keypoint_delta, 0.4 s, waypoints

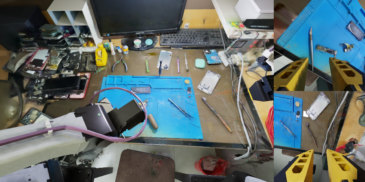R 369 376 193, -4 97 22, 99 2 11, 27. L -92 492 141, -6 92 39, 79 -20 58, 46. Camera 552, -4 87 49, 100 4 0

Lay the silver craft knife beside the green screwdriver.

R498494496498499505507498506 L499500500501501501494501495
